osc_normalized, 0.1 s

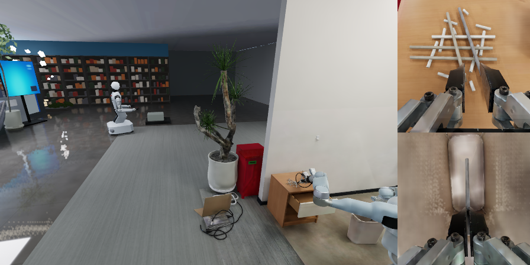R 394 -359 173, 4 11 -99, 97 -23 1, 3. L 736 185 420, 74 -2 -67, -7 -100 -5, 17. Camera -629 1500 1481, 93 -20 -32, -22 -98 0

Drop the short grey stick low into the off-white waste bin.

[0.006, 0.004, -0.145, 0.000, 0.000, 0.000, 1.00, 0.005, 0.028, -0.004, -0.009, 0.025, 0.070, 0.66]
